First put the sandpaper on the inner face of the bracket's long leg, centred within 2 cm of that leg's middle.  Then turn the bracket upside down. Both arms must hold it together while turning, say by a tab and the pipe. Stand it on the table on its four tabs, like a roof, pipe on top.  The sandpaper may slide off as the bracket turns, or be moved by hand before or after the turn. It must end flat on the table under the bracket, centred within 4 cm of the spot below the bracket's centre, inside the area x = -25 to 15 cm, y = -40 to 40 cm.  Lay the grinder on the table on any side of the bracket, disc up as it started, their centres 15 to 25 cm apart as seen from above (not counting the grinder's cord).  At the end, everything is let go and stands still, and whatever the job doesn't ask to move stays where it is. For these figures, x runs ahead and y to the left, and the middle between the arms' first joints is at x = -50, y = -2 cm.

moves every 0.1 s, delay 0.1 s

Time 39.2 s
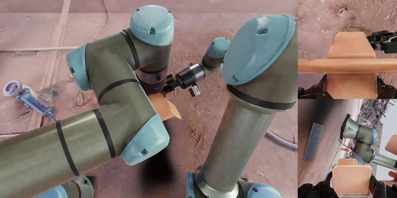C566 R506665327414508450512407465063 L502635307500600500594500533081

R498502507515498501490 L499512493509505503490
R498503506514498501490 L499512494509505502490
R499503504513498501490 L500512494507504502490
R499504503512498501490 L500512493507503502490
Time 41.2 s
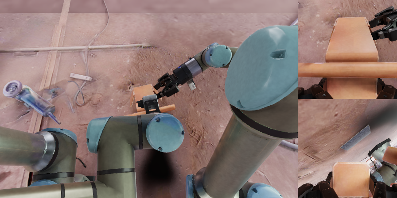C566 R504673332418539458518447417063 L501660299491592538598500521081

R500507503507500500490 L501514499505501501490
R500507503507500500490 L501514499504501501490
R500507503506500500490 L501513500504501501490
R499508502506500500490 L500514499504501500490
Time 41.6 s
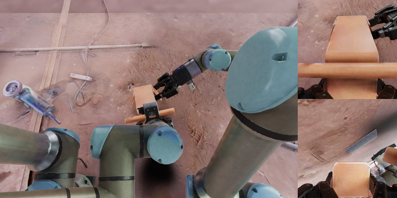C566 R504676333418542461518454413063 L501666298490590543598501520081

R499508502505500500490 L500512499504501500490
R499507503505500500490 L501511499503501500490
R500507502504500501490 L501509499
R500506502503500501490 L502509499502500500490
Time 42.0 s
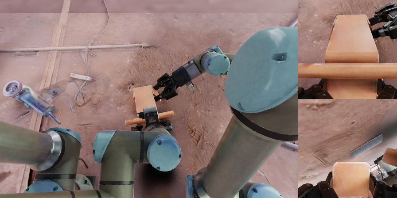C566 R504679333419545463518459411063 L500670298490588546598501520081

R500506502 L502507500
R500506502 L502506500
R500505501 L501504500
R500505501 L501504500
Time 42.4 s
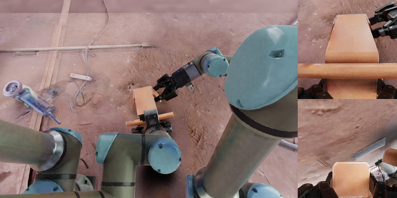C566 R504680333418544463519460410063 L501672298490587548598500520081

R500504501 L501503499
R500504501 L500503499
R500503501500501500517 L499503499500500500514
R500503501501501500517 L499503499500500500506
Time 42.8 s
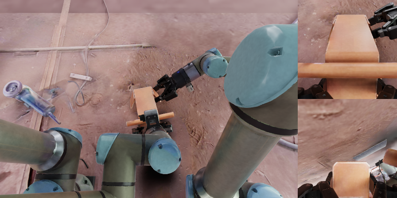C566 R504682333418544463519460410063 L501673298490587548598500520081

R500502501501501500517 L499503499500500500506
R500501501500500500512 L500502499500501501505
hold
hold
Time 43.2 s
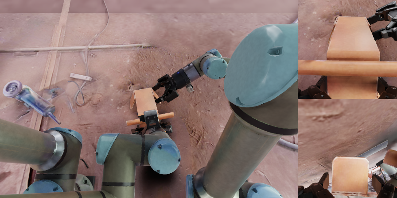C566 R504682334418544464518460410080 L501674298490587548598501520087

R502499501 L501497499
R504498501 L501495498
R507495503 L501492496
R509492505 L502491494
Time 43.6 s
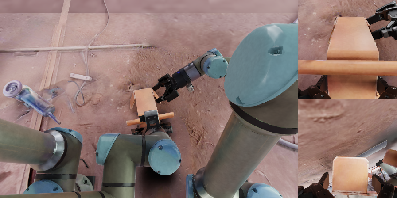C566 R505681334418544464518460410080 L501673297490587548598501519087

R512488507 L502487492
R515486507 L503484491
R521482510 L498478491499499500500
R524479512 L495474492498498500500
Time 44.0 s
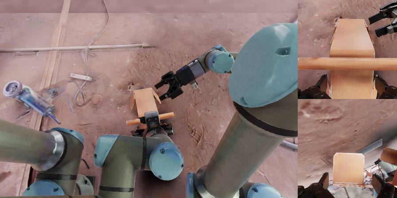C566 R510677336418544464518460410080 L501667295490587548598501520087

R531473515 L482470498497496500500
R535469517 L474470503496495501500
R540465512 L465470508495493502500
R540464506 L465470509494493502500
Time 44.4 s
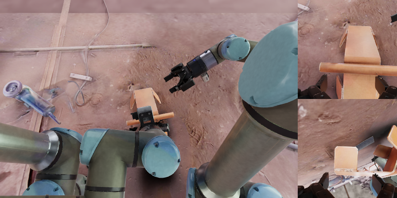C566 R522666341418544464518460410080 L493656295486589543597503526087

R540464501 L464470510495493502500
R540464501 L464471510495493502500
R540463500 L464472510495493502500
R540463500 L464471510494493502500
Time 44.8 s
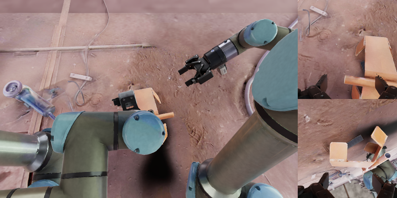C566 R537653341418544464518460410080 L479646299480591536594507534087

R533469500 L471476508495494501500
R526477500 L478481507497496501500
R513488500 L489492503
R506494501 L495496502
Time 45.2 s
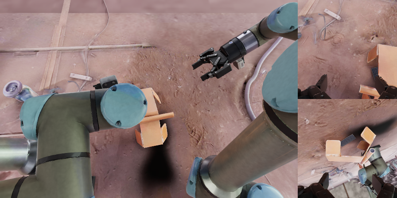C566 R547645341418544464518460410080 L471639301477592530591510539087

hold
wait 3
L499501501499499500500
L497502504498498500500
L493503509497497500500
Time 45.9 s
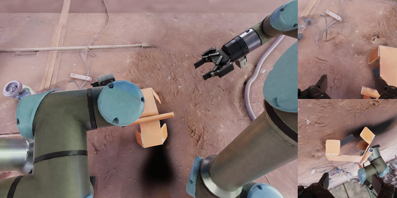C566 R547644341418544464518460410080 L470639302476593529591511540087

L488505515496495500500
L483507520495494500500
L479509525494492500500
L474510528494492499500
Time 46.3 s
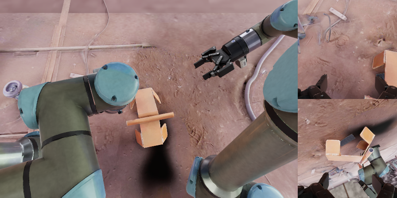C566 R547644341418544464518460410080 L464641308474594522588513546087

L468512532493490498500
L461514534493490497500
L454516536492489496500
L447517536493489495500
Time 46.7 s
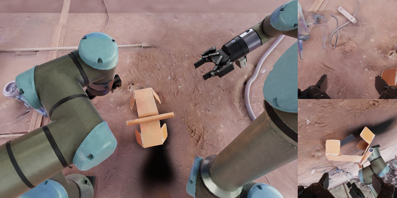C566 R547644341418544464518460410080 L451646321475596510582515555087

L440518535494489494500
L434520533495489494500
L428521529496489493500
L424522524497489493500
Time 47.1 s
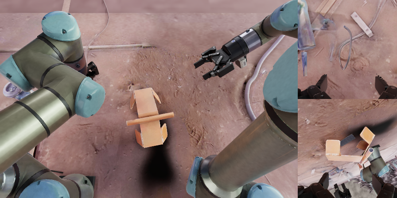C566 R547644341418544464518460410080 L427653333482598500575514565087

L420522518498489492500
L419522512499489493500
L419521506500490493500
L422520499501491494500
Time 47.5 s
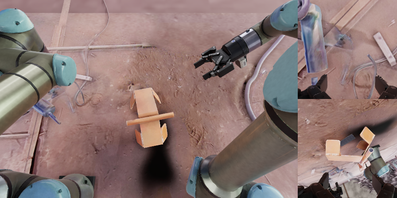C566 R547644341418544464518460410080 L398661338491600496566508575087

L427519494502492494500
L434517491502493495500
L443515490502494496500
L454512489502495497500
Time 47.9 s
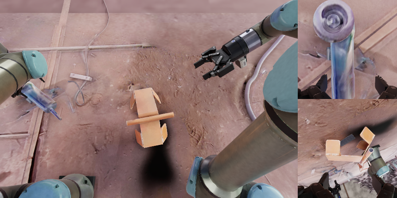C566 R547644341418544464518460410080 L373668336498600498559502581087

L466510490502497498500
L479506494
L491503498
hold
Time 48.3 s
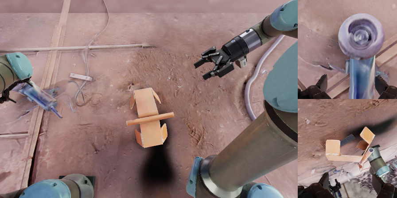C566 R547644341418544464518460410080 L363670333500600500557500582087

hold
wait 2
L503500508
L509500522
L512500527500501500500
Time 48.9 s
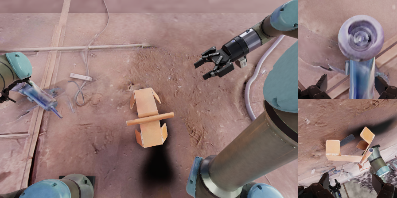C566 R547644341418544464518460410080 L364670336500600500557500582087

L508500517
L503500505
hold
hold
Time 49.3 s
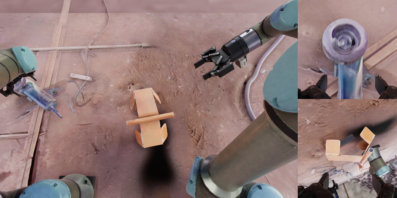C566 R547644341418544464518460410080 L366670340500600500557500582087

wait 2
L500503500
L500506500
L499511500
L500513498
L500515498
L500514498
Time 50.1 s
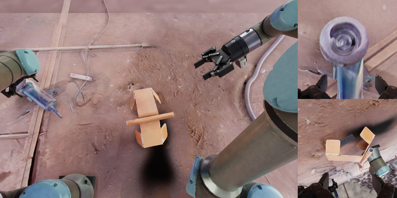C566 R547644341418544464518460410080 L366674340500600500557500582087

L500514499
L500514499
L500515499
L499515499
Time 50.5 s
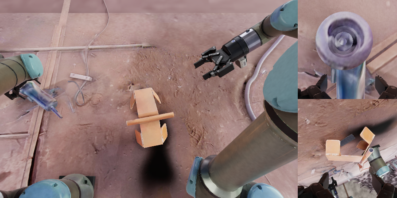C566 R547644341418544464518460410080 L366679340500600500557500582087

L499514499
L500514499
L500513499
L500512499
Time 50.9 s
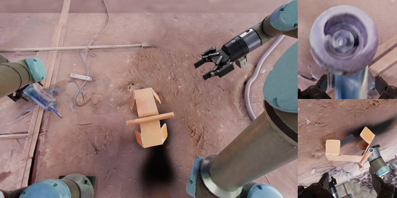C566 R547644341418544464518460410080 L366684340500600500557500582087

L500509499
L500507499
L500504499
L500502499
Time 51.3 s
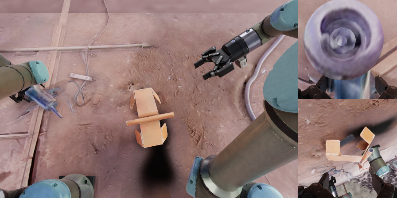C566 R547644341418544464518460410080 L366687340500600500557500582087

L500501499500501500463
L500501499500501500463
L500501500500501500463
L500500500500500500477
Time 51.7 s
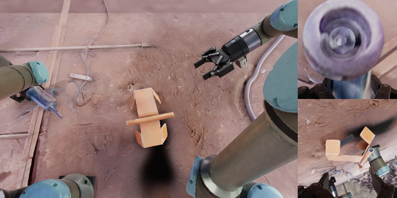C566 R547644341418544464518460410080 L366687340500600500558500581066

L499500499500500500484
L499500499500500500484
L499501499500500500484
L499501499
L499500500
L499500499
L499500499
L500495499
L500489499
L507476500500503500490
L513466503501506501490
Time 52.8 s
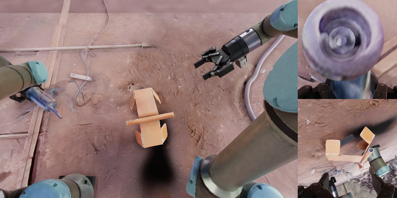C566 R547644341418544464518460410080 L367685339501600499558500581066

L527457503501511501490
L535455502501514500490
L544454502501517500490
L548457501501519500490
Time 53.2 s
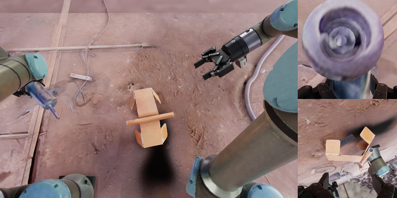C566 R547644341418544464518460410080 L379670339500600499571500571066

L551458501501520500490
L551459500501520500490
L550458501501519500490
L549458501501519500490
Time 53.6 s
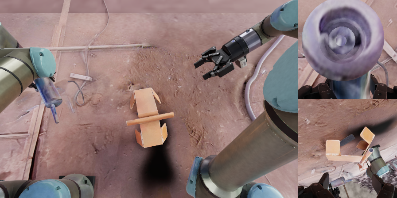C566 R547644341418544464518460410080 L397656338500600499586500551066

L541464501501516500490
L534470501501513500490
L521481502501508500490
L513487502501506500490
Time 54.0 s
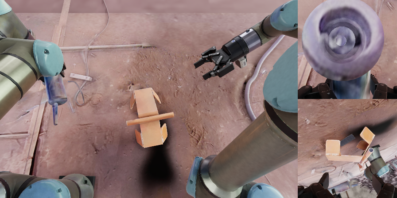C566 R547644341418544464518460410080 L410645338500600499593500536066

L505494502
L503495502
L501496502
L500496502
